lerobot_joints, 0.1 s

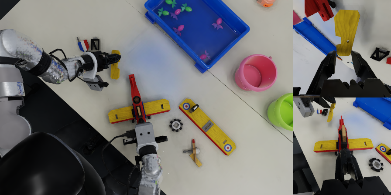R joints -1 -33 20 -44 14 51 21, 208 -38 78, 48 66 -58, 80 -60 -2, 0. L joints -90 69 -136 -27 21 45 5, 306 166 71, 70 -23 -68, -32 75 -58, 35. Camera 192 -68 905, 10 8 -99, 65 -76 0
{"right_j1.pos": -1.1, "right_j2.pos": -32.6, "right_j3.pos": 20.3, "right_j4.pos": -44.3, "right_j5.pos": 14.0, "right_j6.pos": 50.7, "right_j7.pos": 21.0, "right_grip.pos": 0, "left_j1.pos": -90.5, "left_j2.pos": 69.3, "left_j3.pos": -135.8, "left_j4.pos": -26.9, "left_j5.pos": 21.3, "left_j6.pos": 45.0, "left_j7.pos": 4.6, "left_grip.pos": 42}

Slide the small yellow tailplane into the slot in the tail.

{"right_j1.pos": -1.1, "right_j2.pos": -32.6, "right_j3.pos": 20.3, "right_j4.pos": -44.3, "right_j5.pos": 14.0, "right_j6.pos": 50.7, "right_j7.pos": 21.0, "right_grip.pos": 0, "left_j1.pos": -90.9, "left_j2.pos": 69.5, "left_j3.pos": -135.3, "left_j4.pos": -20.8, "left_j5.pos": 32.5, "left_j6.pos": 34.7, "left_j7.pos": 1.0, "left_grip.pos": 0}
